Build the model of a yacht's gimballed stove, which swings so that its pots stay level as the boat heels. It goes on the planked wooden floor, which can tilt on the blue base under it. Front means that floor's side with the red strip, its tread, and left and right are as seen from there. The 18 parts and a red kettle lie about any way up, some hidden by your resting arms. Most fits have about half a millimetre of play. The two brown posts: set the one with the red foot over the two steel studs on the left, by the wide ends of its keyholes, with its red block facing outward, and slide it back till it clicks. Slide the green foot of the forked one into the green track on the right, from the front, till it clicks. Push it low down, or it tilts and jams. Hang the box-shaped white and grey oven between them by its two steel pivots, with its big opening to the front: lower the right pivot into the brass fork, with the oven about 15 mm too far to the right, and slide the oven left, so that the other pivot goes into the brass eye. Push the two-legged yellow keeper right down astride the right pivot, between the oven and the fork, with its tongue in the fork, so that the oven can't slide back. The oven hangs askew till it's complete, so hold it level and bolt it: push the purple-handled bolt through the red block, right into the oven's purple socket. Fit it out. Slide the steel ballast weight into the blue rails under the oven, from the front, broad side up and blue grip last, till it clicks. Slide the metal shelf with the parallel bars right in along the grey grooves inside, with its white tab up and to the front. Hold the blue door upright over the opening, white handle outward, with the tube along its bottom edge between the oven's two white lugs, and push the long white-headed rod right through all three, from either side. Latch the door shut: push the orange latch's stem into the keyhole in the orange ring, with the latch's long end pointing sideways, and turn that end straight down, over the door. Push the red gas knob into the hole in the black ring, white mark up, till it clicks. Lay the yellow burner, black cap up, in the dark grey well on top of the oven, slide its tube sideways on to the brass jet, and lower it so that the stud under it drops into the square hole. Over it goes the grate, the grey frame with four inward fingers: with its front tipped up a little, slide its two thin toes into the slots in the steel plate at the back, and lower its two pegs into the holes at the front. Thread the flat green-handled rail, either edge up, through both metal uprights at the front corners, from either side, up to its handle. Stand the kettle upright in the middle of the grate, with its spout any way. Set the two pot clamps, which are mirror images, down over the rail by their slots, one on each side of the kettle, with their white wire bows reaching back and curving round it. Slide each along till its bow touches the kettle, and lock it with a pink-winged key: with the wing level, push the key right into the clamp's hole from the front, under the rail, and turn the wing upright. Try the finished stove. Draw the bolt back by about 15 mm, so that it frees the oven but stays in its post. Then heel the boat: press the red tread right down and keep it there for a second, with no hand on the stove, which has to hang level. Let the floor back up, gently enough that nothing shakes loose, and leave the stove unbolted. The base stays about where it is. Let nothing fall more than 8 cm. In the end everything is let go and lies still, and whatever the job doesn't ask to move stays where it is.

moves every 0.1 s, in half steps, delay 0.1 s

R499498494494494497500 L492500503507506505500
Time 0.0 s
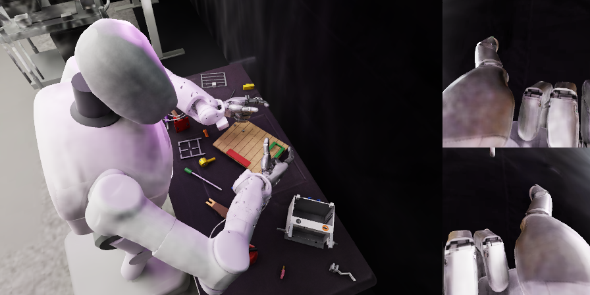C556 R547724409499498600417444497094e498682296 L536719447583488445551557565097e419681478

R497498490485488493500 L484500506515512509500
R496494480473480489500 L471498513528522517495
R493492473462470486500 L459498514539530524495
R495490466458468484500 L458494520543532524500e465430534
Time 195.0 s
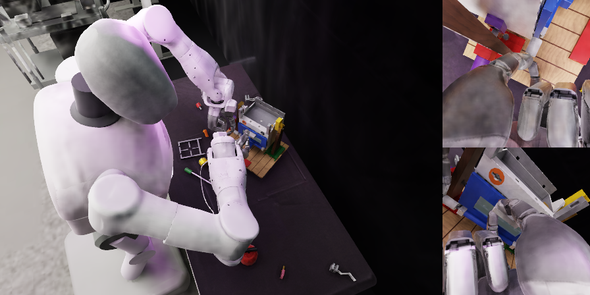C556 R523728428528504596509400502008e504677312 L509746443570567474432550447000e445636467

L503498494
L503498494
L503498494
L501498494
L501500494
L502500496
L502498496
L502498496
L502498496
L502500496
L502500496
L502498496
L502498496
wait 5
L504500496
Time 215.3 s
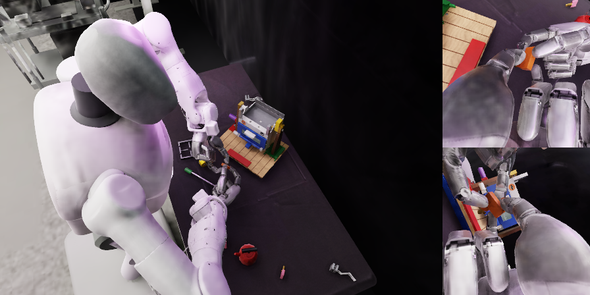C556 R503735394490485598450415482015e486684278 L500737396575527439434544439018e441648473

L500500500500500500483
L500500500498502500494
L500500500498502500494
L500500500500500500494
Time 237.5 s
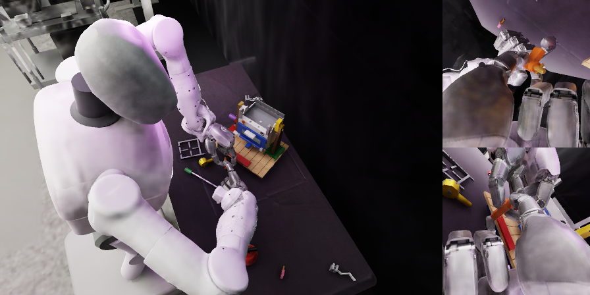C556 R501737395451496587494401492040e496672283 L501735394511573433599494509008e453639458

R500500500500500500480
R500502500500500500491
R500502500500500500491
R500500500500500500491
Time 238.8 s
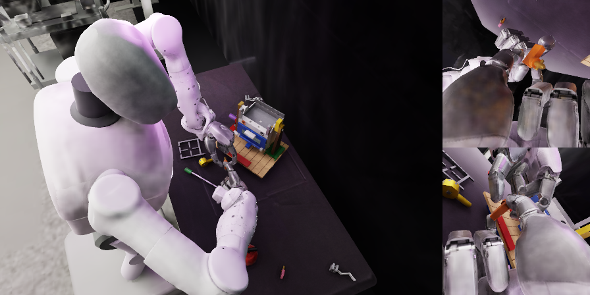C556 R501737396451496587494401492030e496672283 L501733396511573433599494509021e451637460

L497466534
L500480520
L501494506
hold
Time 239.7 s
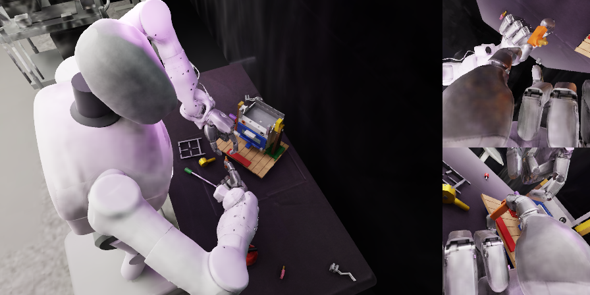C556 R501736397455488588505401489030e496673285 L502723403509575434599500514031e442628467

R504480538515516555490 L538412545511474531508e448420501
R504480538515516553490 L543420552514470537500e453432494
R506480538515516553490 L543440554514470537506
R506482538515516553490 L541460550511472535506
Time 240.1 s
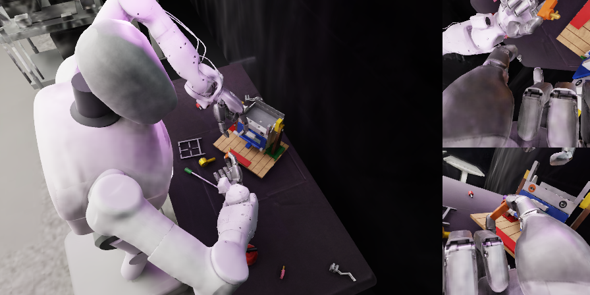C556 R503732405476464590541412476030e496679290 L510706413502582442592522534043e434613466

R506482538515516553490 L525478532508482523522
R506480538515516555490 L513488515505490512520
R506480538517516555490 L527494532508482523512
R506480538517516553490e499522528 L543496552512470539500
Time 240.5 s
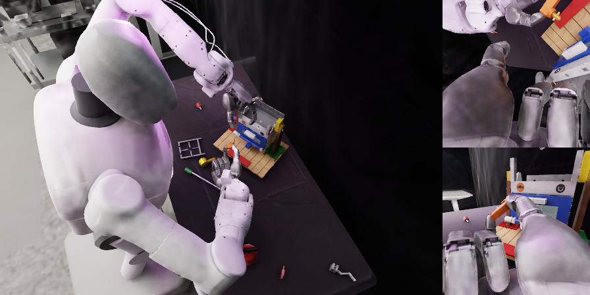C556 R505728413506450586568439460030e495685294 L515702420495585447581535548065e435609462

R506480538515516553490e499520526 L545528554514468543500
R506480538515516553490 L543558552514470541500
R504480538515516555490 L530556535509478529500
R506480538515516555490 L518540520506486518500
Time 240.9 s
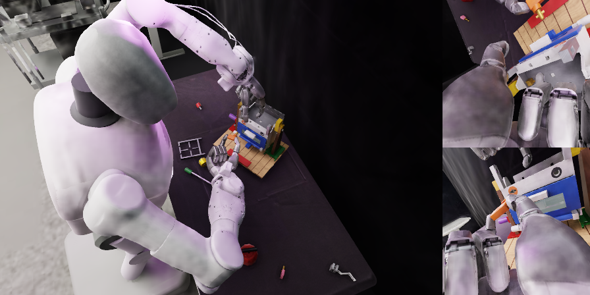C556 R507724421538449577580475445030e494691300 L525708431481586453555549567067e445614454

R519486546510510537490 L507520509503494510500
R531492553506506520490 L500506502e510494479
R521494532505502508490 Le504490482
R503496510
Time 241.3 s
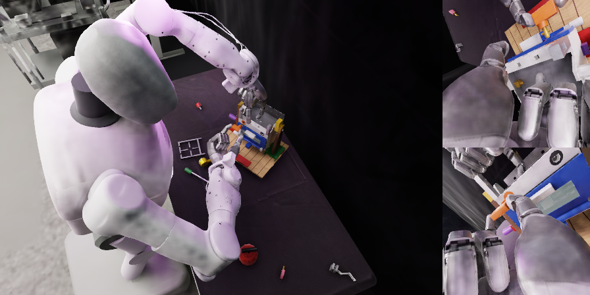C556 R512722430554455571579498438030e493696307 L526712433478586453549551570067e449617451

hold
hold
hold
hold
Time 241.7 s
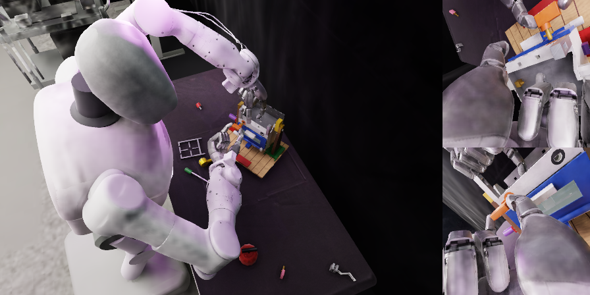C556 R512721430554455571579498438030e493696308 L526712433478586453549551570067e449617450

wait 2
R500500500498502500490
R502500498
R504500500
R504500504
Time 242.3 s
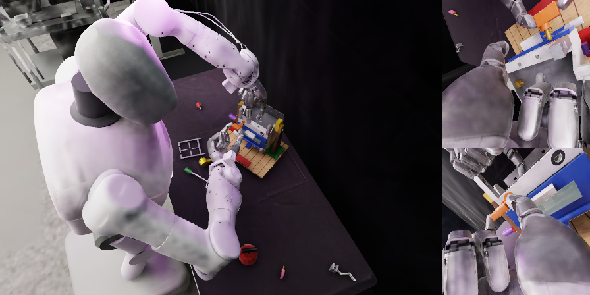C556 R512721430555456571578498438030e493696307 L526712433478586453549551570067e449617450

R505500506
R505500506
R502500504
R504500504
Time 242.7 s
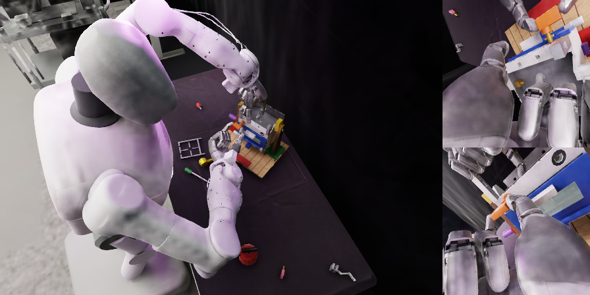C556 R513721431555456571578498438030e493696308 L526712433478586453549551570067e449617450

R507500505
R504500504
hold
hold
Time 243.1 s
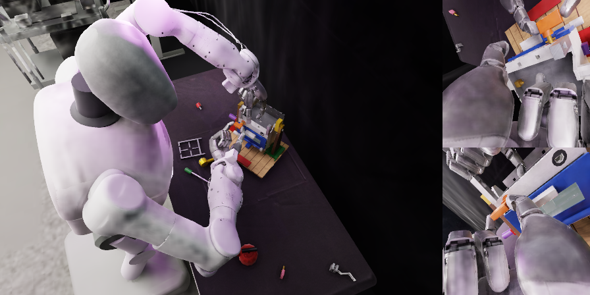C556 R513721432555456571578498438030e493696309 L526712433478586453549551570067e449617450

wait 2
R502500502
R505500506
R505500506
R505500506
R505500506500500498490
R505500506
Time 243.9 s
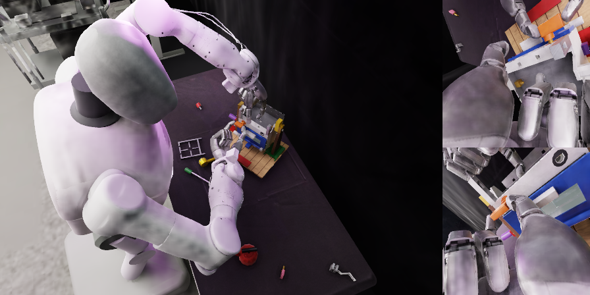C556 R514721433555456571578498438030e493696310 L526712433478586453549551570067e449617450

R505500506
R505500506
R502500502
hold
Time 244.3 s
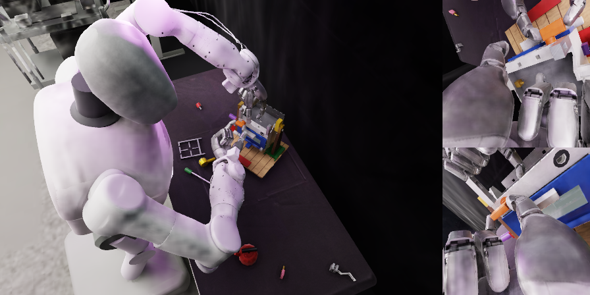C556 R515722434555455571578497438030e494696311 L526712433478586453549551570067e449617450

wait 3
R500502500491500487490
R500502502482500476490
R500502502477500474490
R500502500477500474490
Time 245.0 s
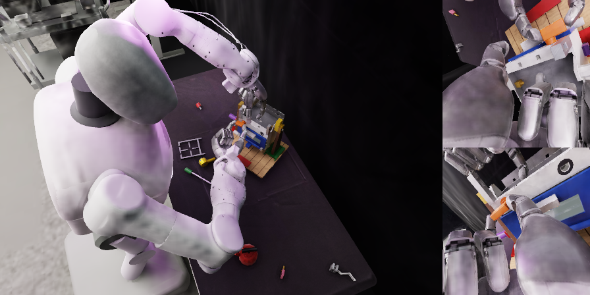C556 R515722434550456575577483439030e495693311 L526712433478586453549551570067e449617450

R500502498477500472490
R502502498477500472490
R502502500477500472490
R502502500477500472490
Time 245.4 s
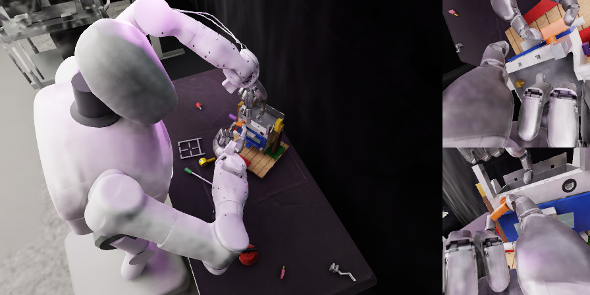C556 R515722434541460582571457444030e499688309 L526712433478586453549551570067e449617450

R502502500477500474490
R502502500477500474490
R502502498477500472490
R502502498477500472490
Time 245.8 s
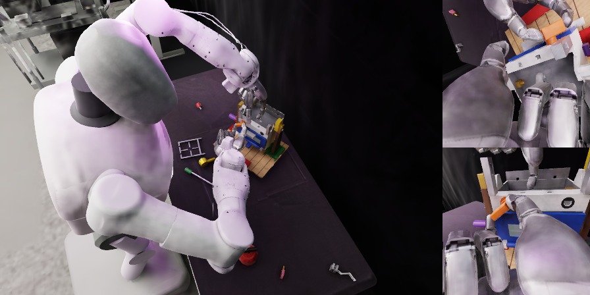C556 R515723434533468589560435454030e501683309 L526712433478586453549551570067e449617450

R502502500477500474490
R502502500477500474490
R502500500477500472490
R502500498479500474490
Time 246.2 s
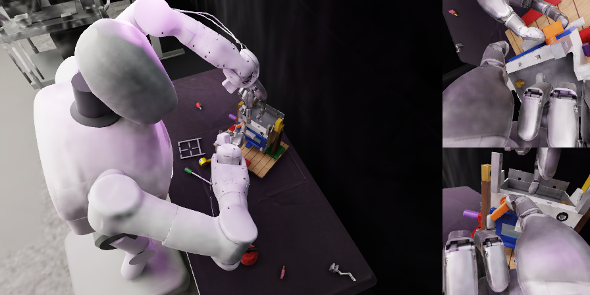C556 R515723434527477593545417467030e503678310 L526712433478586453549551570067e449617450

R502500498479500474490e505492506
R502502500477500474490e503492510
R502502500477500474490
R502500500479500472490
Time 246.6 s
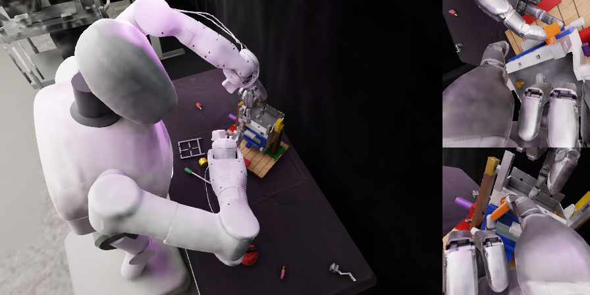C556 R515723434524488596528406481030e505675312 L526712433478586453549551570067e449617450

R502500500479500474490
R502500500479500474490
R502500498477500474490
R502500498477500474490
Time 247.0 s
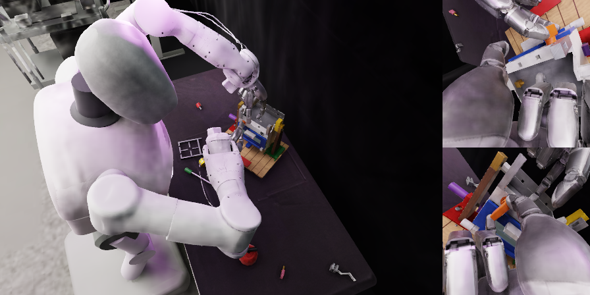C556 R516724434522499597509400497030e506672316 L526712433478586453549551570067e449617450

R502500500488500483490
hold
hold
hold
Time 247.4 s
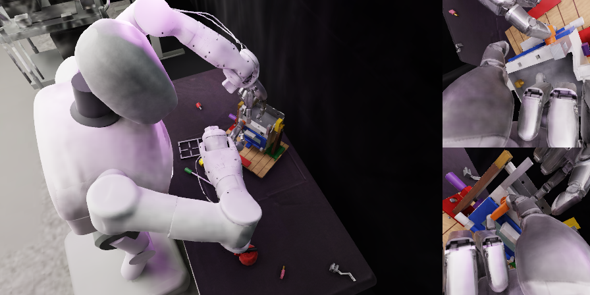C556 R516724434523504597500400504030e506671318 L526712433478586453549551570067e449617450

R498500500500500500515
R498500500500500500515
R492500485500500500509
R489498467
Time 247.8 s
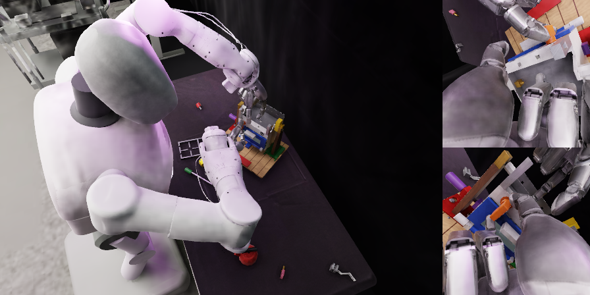C556 R516724433523504597499400504038e506671317 L526712433478586453549551570067e449617450

R490500459
R492500459
R496500476
R499500494
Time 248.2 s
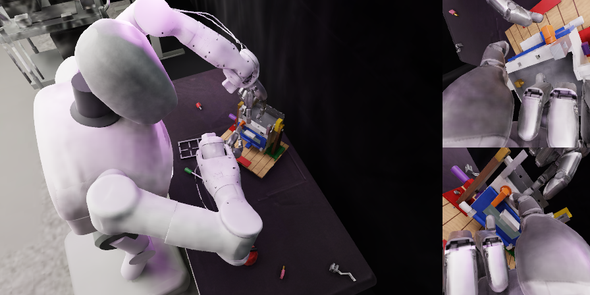C556 R514724426523504597500400504039e506670311 L526712433478586453549551570067e449617450

hold
hold
L502494500490494497500
L502488502482488496500
L503480506465478495500
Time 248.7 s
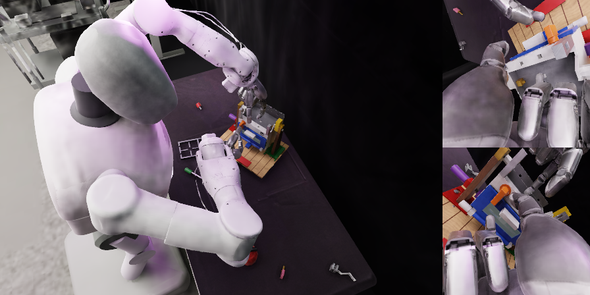C556 R514723425523504597500400504039e506670310 L527711433480583449548554569067e448617453

L505472508449470493500
L503470514445466491500
L502470516445468493500e463520554
L502470520445468493500e463524552
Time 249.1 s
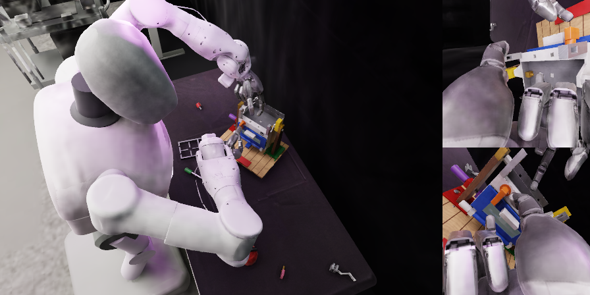C556 R514723425523504597500400504039e506670310 L528705435499560420538575555067e441621464

L500470524445468491500
L495472529445470491500
L493474531447470489500
L489478535447470489500
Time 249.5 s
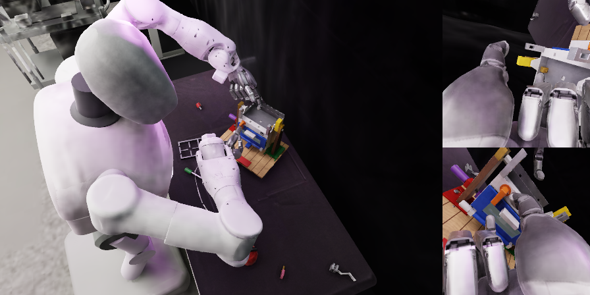C556 R514723425523504597500400504039e506670310 L527698440522522405534590528067e433627475

L486482538449470489500
L486490538451470489494
L483494536453472490494
L482502538455472490493
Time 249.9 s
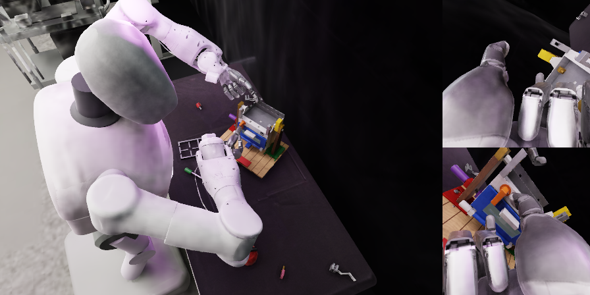C556 R514723425523504597500400504039e506670310 L524694448545479413539592498064e423637483

L482504538455470490495
L480512540455468494494
L478518542455468494500
L474524545455466494500
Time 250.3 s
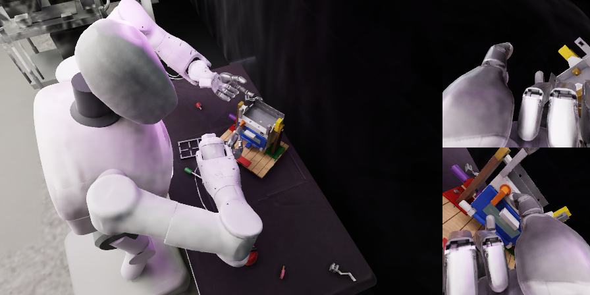C556 R514723425523504597500400504039e506670310 L521696456559453434546586480055e418645486

L472528545457466494500
L468532547457466494494
L466536547457464494494
L464540548459464494495
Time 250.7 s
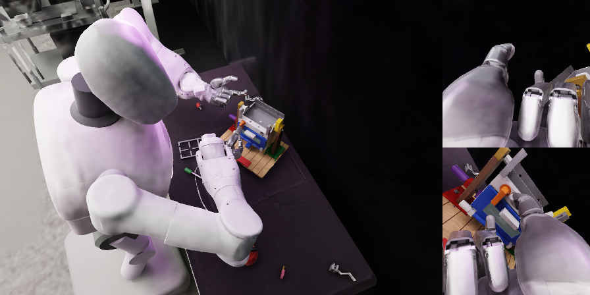C556 R514723425523504597500400504039e506670310 L515701466569434470558575467050e414654487

L462542546459466496500e478550500
L462542542461468496493e476548498
L462540542463468495495
L462542540461468496500
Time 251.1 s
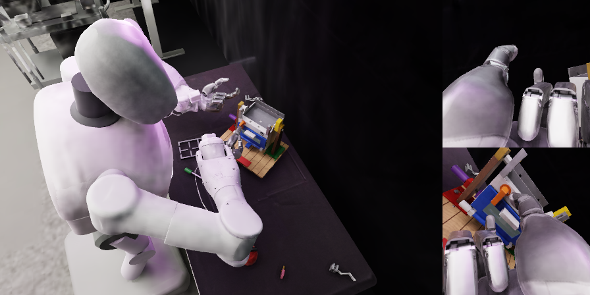C556 R514723425523504597500400504039e506670310 L507710476569428509570561463041e411664487

L458546540459468494500
L453552539455464492500e475554490
L452556539451462491500e467558487
L447556537451462491500
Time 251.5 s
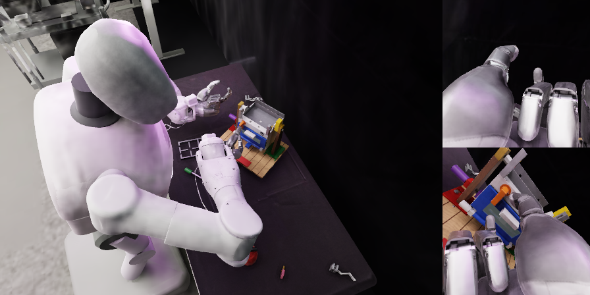C556 R513723425523504597500400504039e506670310 L498720485557434549582545465040e408673485

L451552531451462491500
L456550522449464489500
L458548518449464489500
L457546514449464491500
